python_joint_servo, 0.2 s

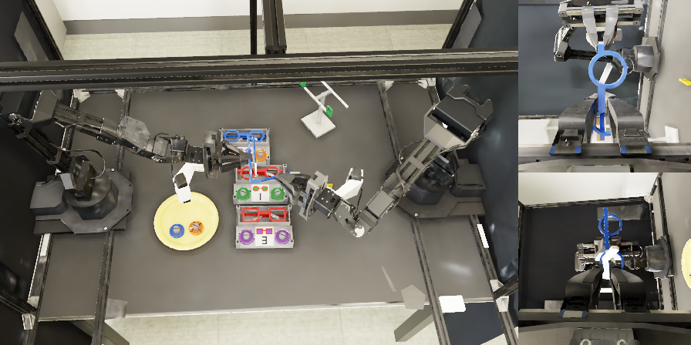R joints 41 11 24 86 -84 37, -96 -42 272, 67 75 2, -3 5 -100, 6. L joints -4 -15 50 10 -33 83, -43 35 274, -15 -99 -3, 1 3 -100, 7. Camera -628 38 1175, 52 -3 -86, -5 -100 0
right.servo_j([0.713, 0.187, 0.423, 1.495, -1.459, 0.648])
right.gripper.move(0.006)
left.servo_j([-0.075, -0.255, 0.867, 0.170, -0.580, 1.441])
left.gripper.move(0.007)

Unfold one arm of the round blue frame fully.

right.servo_j([0.742, 0.257, 0.317, 1.567, -1.556, 0.600])
right.gripper.move(0.004)
left.servo_j([-0.072, -0.257, 0.869, 0.165, -0.582, 1.441])
left.gripper.move(0.000)
